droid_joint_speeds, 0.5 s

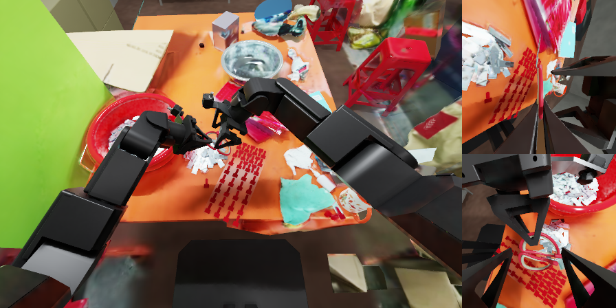R joints -44 6 47 -60 -49 62 63, 538 73 190, -18 63 -75, 98 13 -12, 82. L joints 17 -22 -24 97 80 36 -66, 525 100 178, 19 -74 -65, 18 -62 76, 6. Torso joints 62. Base. Camera 217 26 642, 49 1 -87, 0 -100 -1

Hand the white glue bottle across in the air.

[0.23, 0.48, -0.08, -0.65, -0.21, -0.68, 0.49, 0.43, 0.00, -0.08, 0.16, 0.08, 0.02, 0.19, 0.01, 1.00, 0.000, 0.000, 0.000, 0.003]
